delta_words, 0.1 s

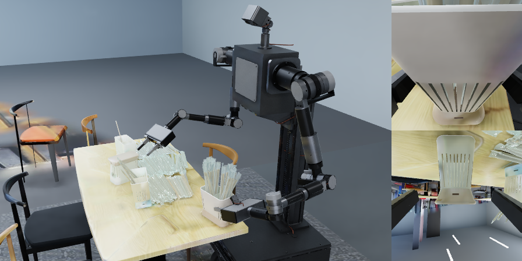R -268 807 1906, -66 50 -56, 65 1 -76, 82. L 114 845 1417, -56 32 76, 81 0 59, 69. Camera 927, 0 34 94, 100 0 0

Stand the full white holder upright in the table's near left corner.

R right 0 open 1 L down 4 close 41
